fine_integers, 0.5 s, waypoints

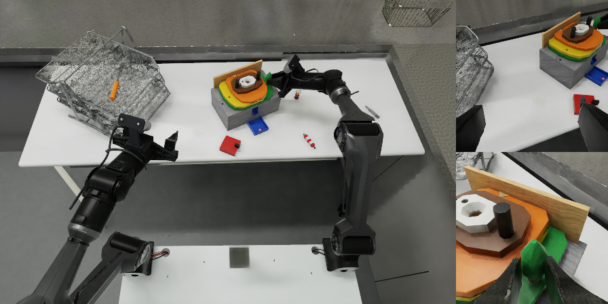R 576 -138 140, 46 78 -41, 86 -51 1, 20. L 252 207 293, 84 -27 -46, -32 -95 -2, 83. Camera -141 47 895, 49 -2 -87, -3 -100 1
57588,-13820,13996,-19670,-11282,-12739,1981,25155,20671,29337,25342,-4285,15392,8337

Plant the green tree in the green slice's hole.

57554,-13872,13260,-19633,-11175,-12794,872,25172,20697,29361,25431,-4310,15245,8356
